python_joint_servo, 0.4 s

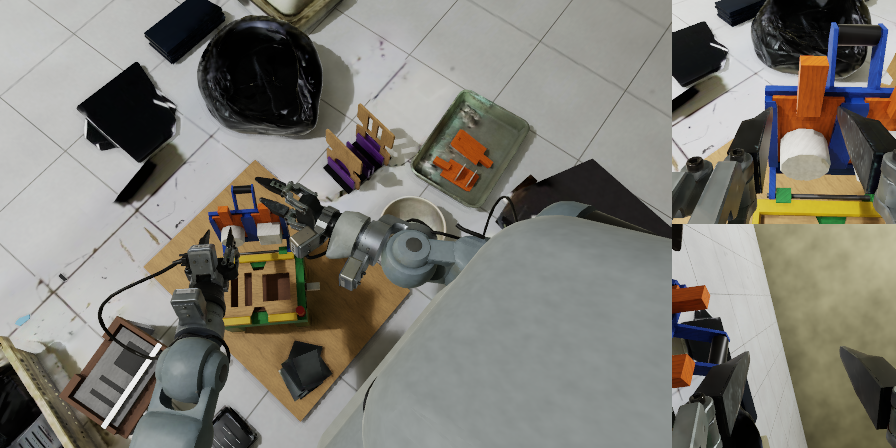R joints -89 62 5 127 -66 -22 0, 436 -97 432, 97 24 -9, 14 -19 97, 62. L joints 38 -38 30 -115 -54 18 -12, 471 7 346, 63 -62 -47, -69 -72 4, 42. Camera 123 51 1200, 21 -23 -95, -75 -67 0
right.servo_j([-1.549, 1.077, 0.093, 2.209, -1.147, -0.377, -0.005])
right.gripper.move(0.062)
left.servo_j([0.663, -0.661, 0.532, -2.001, -0.934, 0.321, -0.218])
left.gripper.move(0.042)

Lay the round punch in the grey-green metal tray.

right.servo_j([-1.522, 1.118, 0.095, 2.210, -1.161, -0.386, -0.029])
right.gripper.move(0.063)
left.servo_j([0.661, -0.682, 0.547, -2.010, -0.895, 0.333, -0.257])
